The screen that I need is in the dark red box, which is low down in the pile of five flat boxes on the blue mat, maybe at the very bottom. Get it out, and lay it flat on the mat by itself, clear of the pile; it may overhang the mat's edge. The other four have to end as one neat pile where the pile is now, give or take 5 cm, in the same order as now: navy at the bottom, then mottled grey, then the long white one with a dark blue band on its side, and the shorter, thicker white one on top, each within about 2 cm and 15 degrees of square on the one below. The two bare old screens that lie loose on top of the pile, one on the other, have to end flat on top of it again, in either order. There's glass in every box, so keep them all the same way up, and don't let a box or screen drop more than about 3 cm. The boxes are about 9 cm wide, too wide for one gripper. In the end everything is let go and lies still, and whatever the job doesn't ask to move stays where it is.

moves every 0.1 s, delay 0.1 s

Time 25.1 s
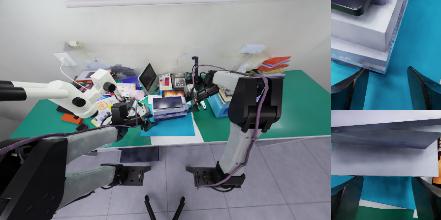C560 R528628327418555484482502598067 L482630308587535536538500408055

R454463464486499519500 L527443482522527488500
R454467460487500520500 L527444474521528487500
R454468456487500520500 L526446469521529486500
R454468454488500521500 L525448465521529485500
R455469451487501522500 L525449461521530484500
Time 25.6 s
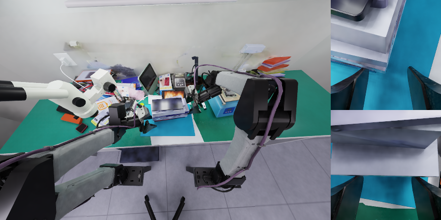C560 R528625321418556485482500598067 L482628303588536532534500406055

R456470449487501522500 L524450459521530484500
R457469449487501522500 L524450460521529483500
R459469450487501522500 L523449460522528482500
R460470450487501522500 L523449462522528481500
R462471450487502522500 L523449463522527481500
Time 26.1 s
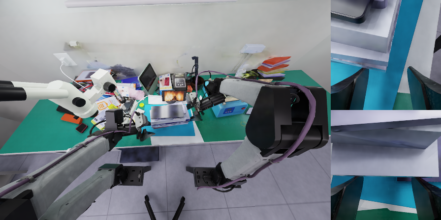C560 R528625309418556487484500599067 L481627292589538525527500404055

R463475453487502522500 L523452467523526480500
R464478455488502522500 L524453471524525479500
R464485457487501522500 L524459477525524477500
R465490459487501522500 L524464482525523477500
R465492462486501523500 L524466488525521476500
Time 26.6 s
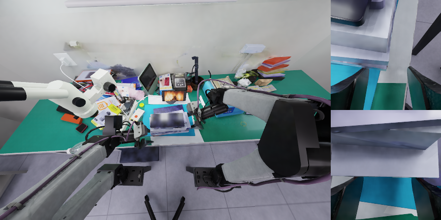C560 R528627299418556489485498599067 L480630282590541518520501402054

R466493464486501523500 L524466493525520475500
R466489469485502522500 L525463498525519475500
R466486472485502522500 L525459503525518475500
R466484475485501522500 L524456506524517475500
R467484475484501521500 L524457506523517476500
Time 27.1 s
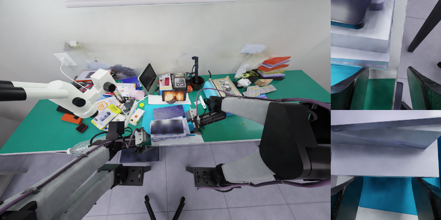C560 R528634294418556489486499599067 L480637277590541515517500401054

R474491478486500516500 L519466503517514480500
R482498482488500511500 L515474501512510485500
R492503491493500506500 L511481497507507488500
R501508499497500502500 L507488494502504492500
R501507499497500502500 L508488494502504492500
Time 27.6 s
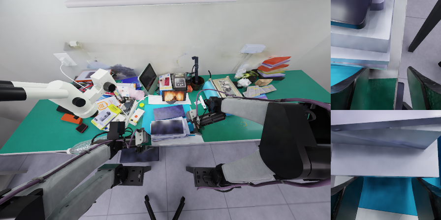C560 R528635294418556489486498599067 L480638277590541515516500401054

R508507501497503501500 L501490499502500493500
R514508502497506501500 L494492504501495495500
R518503502496509503500 L489490506499490495494
R521500501496511504500 L486489506497488496494
R514500499497508503500 L492490501496491495500
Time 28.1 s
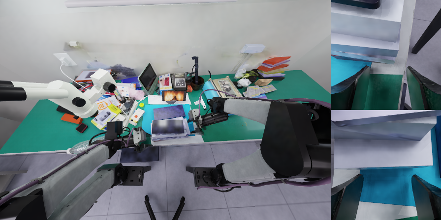C560 R532635295417556494492499600067 L477637280589540522523502403051

R509496495497506504500 L495490498495493496493
R505491492497505505500 L496489497495494497493
R502488493498504506500 L499488495497496498491
R498489492499502506500 L503489494498499499495
R493493491498499504500 L506493492497501500500
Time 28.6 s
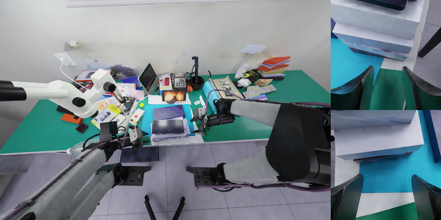C560 R535633295415552502501499600067 L474634283587538530531504405039

R492496491498497503500 L507497490496503500500
R492498492498496502500 L507500490495503500500
R493499492498497502500 L504500492496502499500
R495500493498497502500 L503499493496501499500
R497500494498498501500 L501499494497500499500
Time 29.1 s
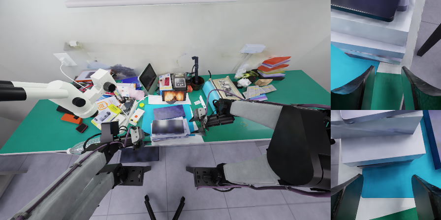C560 R533631295413550501500498600067 L476633281588540528528504404038

R498500494 L501499494497500499500
R498500494 L501499494497500499500
R498500494 L501499494497500499500
R499500495 L501499495
R499500496 L501499496
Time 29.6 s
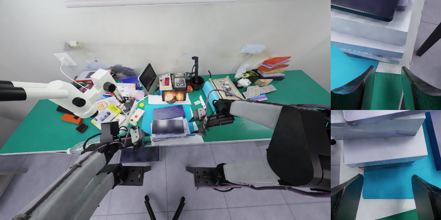C560 R532631294413550500499498600067 L476633281588540527529503404038

R500501497 L501499497
hold
hold
hold
hold
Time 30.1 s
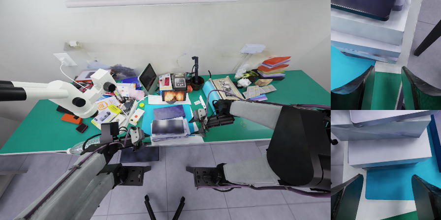C560 R532631293413549499498499600067 L476633280588540527529501404038

R496501499499499500500 L504499497500503499500
R493501497499497500500 L508499494500506499500
R489501495499495500500 L510499492500507499500
R488501495499495500500 L510499492500507499500
R490501495499495500500 L507499495501505499500
R491501496499496500500 L505499497501504499500
R489498497499497503500 L507496496501505497500
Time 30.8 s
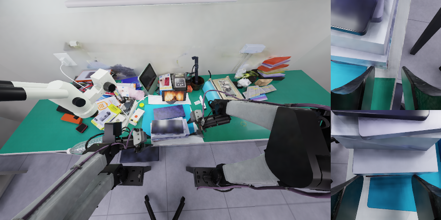C560 R528631291413549493491499600067 L479633277589540520522500402038

R487496498499498505500 L510493493501507495500
R481489490493499509500 L514482498506509491500
R475483481487501514500 L517471503512511487500
R470474480485502518500 L520461503514513483500
R466465479483503521500 L522450503516516480500
R466460481483503521500 L522446504516515480500
R467455483484502521500 L522442504516515480500
R467454487485501520500 L522439513520514482500
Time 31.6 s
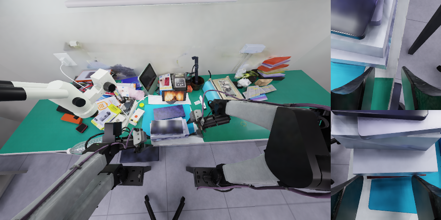C560 R528630291413549492492500600067 L479632277589540520522499402038

R467454491486501519500 L522437520522513483500
R466460496486501519500 L523442526522512484500
R466466498485500518500 L523446529521512485500
R465470502485499517500 L524449533521511485500
R465474503484499517500 L526449536522511485500
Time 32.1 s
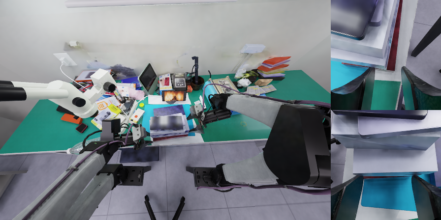C560 R528626296413549492491500600067 L479629281589540523526500403038

R465474505484499516500 L527448538523510485500
R464475506484499515500 L528446540524511485500
R463475508485498514500 L529445541525511486500
R463476508484498514500 L531444543525511486500
R463476499484498515500 L530442535526513486500
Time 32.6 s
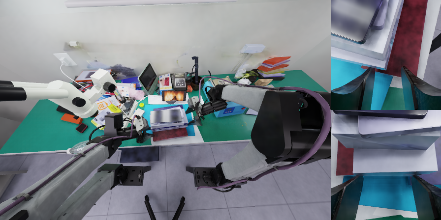C560 R527626306415551489488500599067 L480630291586541530534498406038

R462477498484499515500 L531441535526513486500
R462477491485499515500 L531441527526515486500
R461477497486498515500 L532440533527515486500
R461477491485499515500 L532440528527516487500
R459478496485498515500 L533440532528516487500
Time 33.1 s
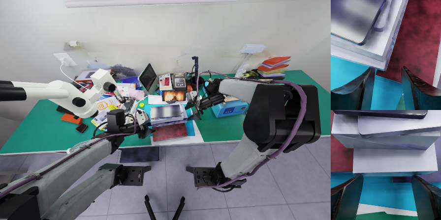C560 R527626313415552488487502599067 L480630297584542535540496409038

R460478490486498515500 L533439527528517487500
R459478487486499516500 L532440524528518487500
R458478490486498516500 L534438527528517487500
R459478489486498516500 L534438525529518487500
R459478488486499516500 L534438524529518487500
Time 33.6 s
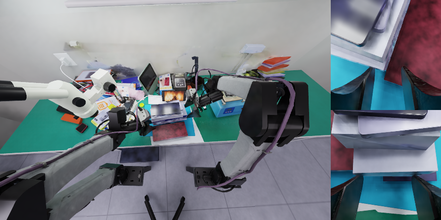C560 R527626317416552487486502599067 L481631301582542538543496410038

R459478483486499516500 L533438519529519487500
R459478481487499516500 L533438518529519487500
R459478481487499516500 L533438518529520487500
R459478481487499516500 L533438518529520487500
R459478481487499516500 L534438518529520487500
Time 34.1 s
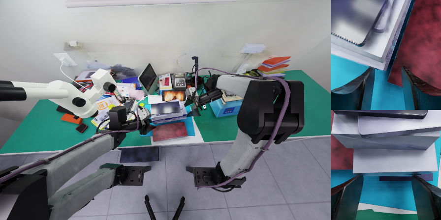C560 R527626318416552487486503599067 L481631302582542539544496410038

R459478481487499516500 L534438518529520487500
R459478481487499516500 L533438518529520487500
R459478481487499516500 L533438518529520487500
R459478481487499516500 L533438518529520487500
R459478481487499516500 L534438518529520487500
R459478481487499516500 L533438518529520487500
R500500500500500500500 L500500500500500500500
hold
R498499499 L502498500
R497499499 L502497502
R497499499 L502496503503501499500
R497499499 L502495503503501499500
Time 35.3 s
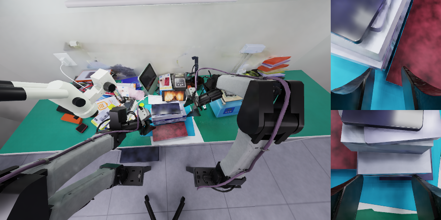C560 R527626318416553486486502599067 L480631301582543538545494411038

R497502500 L502497504504502499500
R498505500500500501500 L502498504505502499500
R501509501 L501499504506503498500
R503512501501501501500 L501499504506504498500
R504512502 L501498504506504498500
R506513504 L500496504508504498500
R508513507503502500500 L498496506509504498500
R509515507503502500500 L497496506509504498500
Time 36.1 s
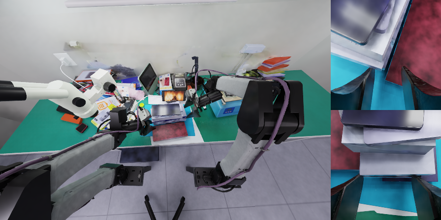C560 R527627317416552486485503599067 L480632301582543537544494410038

R509517507503503500500 L496497508509504499500
R509518507503503499500 L496499508509503500500
R508518507502503498500 L496499508508502500500
R507516507502502497500 L497499508507501501500
R507515507502502497500 L497500506506501501500
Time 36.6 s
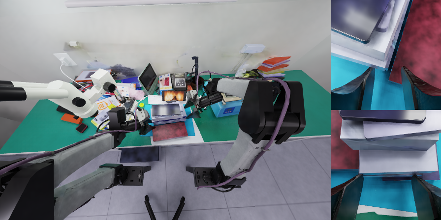C560 R528629317414550488487502599067 L480632302584540537541498409038

R508514507502502497500 L497500506505501501500
R508514507502502497500 L497500506505501501500
R507514507502502497500 L497500506505501500500
R506512507502501497500 L498499505504500500500
R505510507502500497500 L499499503
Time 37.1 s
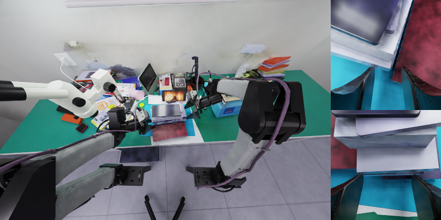C560 R528630317414550489488501599067 L479632303584539538540501409038

R504505504
R503500502
R502497501
R502497501
R501496501
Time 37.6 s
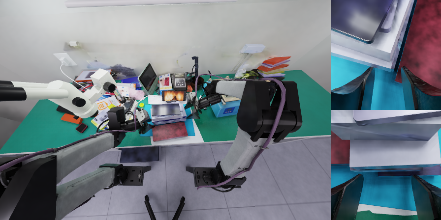C560 R529633318416552489487500599067 L479631303584538538540503409038

R501496501
R500496501
R500496501
R500497500
R500498498
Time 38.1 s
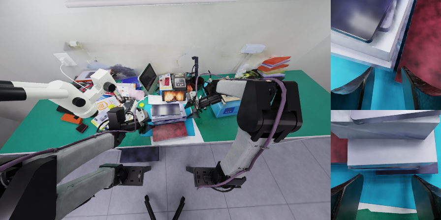C560 R529633319416553490488499599067 L479632303584538538540503409038

R500499497
R499499498
hold
hold
hold
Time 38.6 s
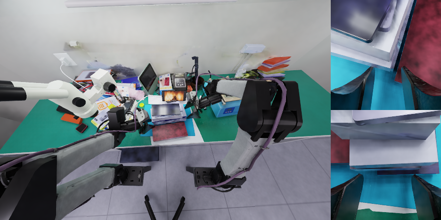C560 R529632318416552489488501599067 L479632303584538538540503409038

hold
R499499500501500500500 L498502499497500501500
R499498500502499499500 L496504497495500501500
R498498499 L498504497495501501500
R496498499502498499500 L501501499
R496498499 L502499501
R497498499 L502499501
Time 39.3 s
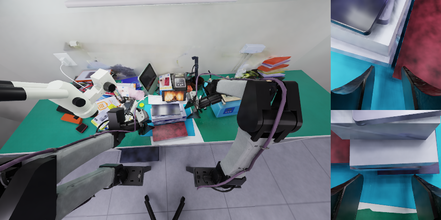C560 R529632318416553489488501599067 L478633302584539538541500409038

R498498499 L501499501
R498498499 L501499501
R498499499 L501499502
R498498499 L501499502
R497498500 L501499502
R497498500 L501498501
R498498500 L501498501
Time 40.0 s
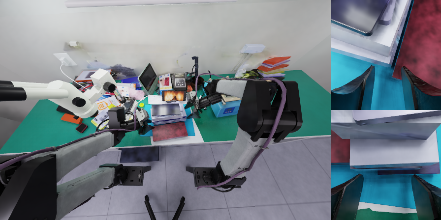C560 R529633318416553489487501599067 L478633302584541536540498409038

R499498500 L501498501
R500498501 L501498501
L501498501
L500499501
L500499502
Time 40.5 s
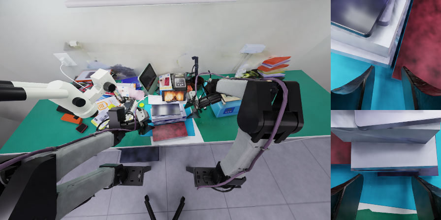C560 R529632318416553489487500599067 L479633302584541536540498408038

L500499502
L500499502
L500499502
L500499502
R497500498500499500500 L504499499501502500500
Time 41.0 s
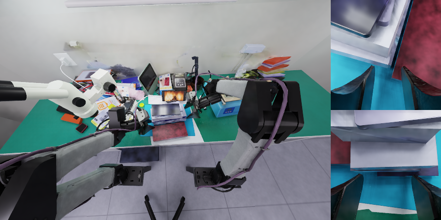C560 R529632318416553489487499599067 L479633302584541536540498408038

R494500497500498500500 L509499496501504500500
R488497497500497503500 L512497493502506498500
R485494498500497505500 L513494492502507497500
R478488489494498509500 L515483498508509494500
R470482480489499513500 L519473503515512492500
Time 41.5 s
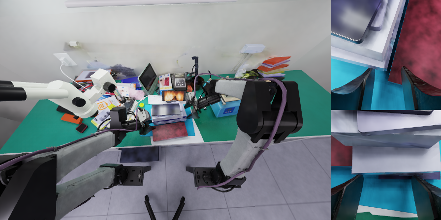C560 R528632318416554488485499599067 L480633301585541534537499407038

R465473477486499516500 L522461503519515490500
R459464474484499520500 L526450504523517488500
R459460475485499519500 L526446505524517488500
R460457477485499519500 L526441506525517489500
R460457479485499519500 L526443508523517489500
R460458481484499519500 L527447510521517489500
R460462484485499519500 L527453513519517489500
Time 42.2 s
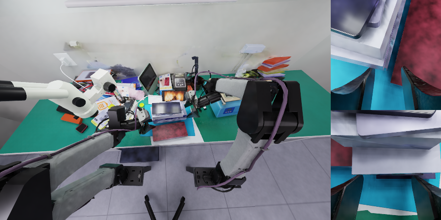C560 R528630319416554489485498599067 L481629303585539535537503407038

R460466485484499519500 L528457514518517489500
R460471486484499519500 L528460515518517490500
R460475487483498519500 L529459516519517489500
R460481487482498519500 L529461515520517489500
R459486487482498519500 L529463514520518489500
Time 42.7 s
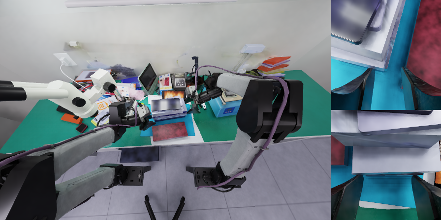C560 R528626324417554490485495599067 L481628307585538536537504407038

R459488483483498519500 L529464509519518489500
R459488482484498519500 L529464506519518489500
R460489479484498519500 L528466504518517490500
R460492479484498518500 L528468503517517490500
R469497482487498514500 L522477502513513492500
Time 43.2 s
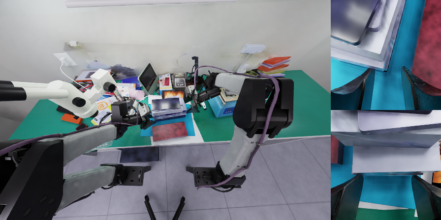C560 R528628326417554489485497599067 L481631309585539535537502407038

R478502486490498510500 L516485502509508494500
R489504492494499506500 L509491500505505497500
R499506499497499503500 L501498497501502499500
R507505498496499502500 L495496493500502500500
R513504498495499500500 L489496489500502501500
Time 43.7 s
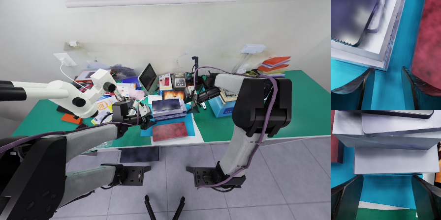C560 R528629325417555488485498599067 L481632308585540534537501407038

R519495500495502500500 L482491482498503502500
R524489502495503498500 L477487478496503503500
R528480504496506496513 L476479475495505504500
R527471505497507494513 L477474472494507505500
R522467504499507494516 L482474471493508505500
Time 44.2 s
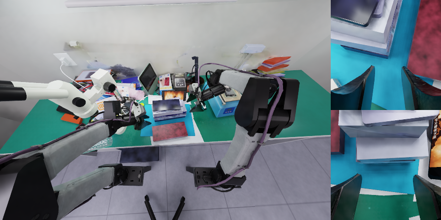C560 R534626327418557491488499599076 L473626306584543533535504406038

R518462503500507494508 L486478469492508505500
R513470501499505496505 L494489470491507502500
R510481499498504498500 L498497474491504500500
R508492497496503499500 L500502479493502499500
R507496497496502499500 L500501485494501499500
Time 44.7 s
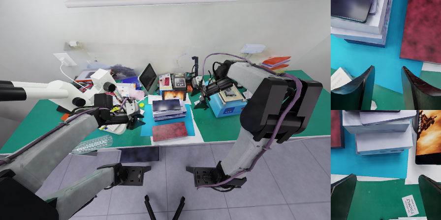C560 R538617329421561497492496600087 L469619302583549526527504404038

R506496497497502499500 L500500489496500499500
R506496498497502500500 L500499491496500499500
R505496499 L499499493
R504496500 L500498495
R501498500 L500498498
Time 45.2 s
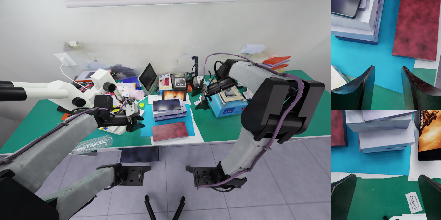C560 R539616329421562496494499600087 L469619299583550523527500404038

L501498500
hold
hold
hold
hold
